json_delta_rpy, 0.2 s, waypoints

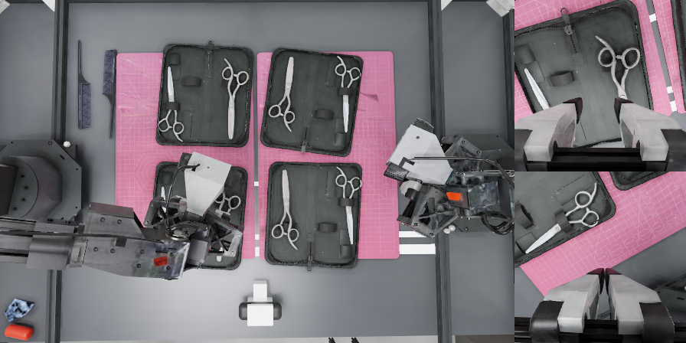R 1 -260 133, 9 14 -99, 85 -53 0, 0. L -51 101 106, 13 -2 -99, -35 -94 -3, 33. Camera -3 1 700, 5 0 -100, -1 -100 0

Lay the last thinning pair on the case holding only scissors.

{"right": {"position": {"x": 0.0, "y": -0.1, "z": -0.1}, "rotation": {"roll": -0.1, "pitch": 0.0, "yaw": -0.1}}, "left": {"position": {"x": -3.0, "y": 64.9, "z": 25.0}, "rotation": {"roll": -0.4, "pitch": -0.6, "yaw": -8.1}, "grip": 0.58}}
